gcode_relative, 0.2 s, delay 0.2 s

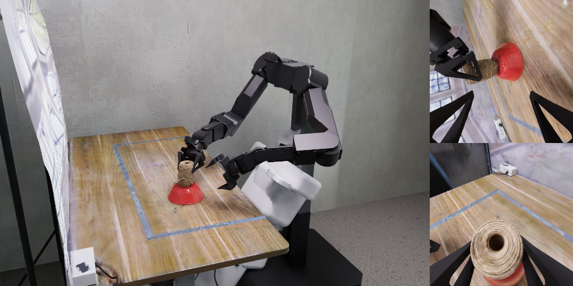R 572 177 136, 59 61 -52, 72 -70 -1, 65. L 478 267 123, 59 -59 -55, -39 39 -83, 98. Camera 996 1682 824, -33 -88 -34, -94 35 0

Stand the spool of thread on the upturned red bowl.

T1 G91 G1 X0.5 Y0.4 Z1.0 A0.0 B0.0 C0.0 S24.3
T2 G91 G1 X0.0 Y0.0 Z0.0 A0.0 B0.0 C0.0 S99.1
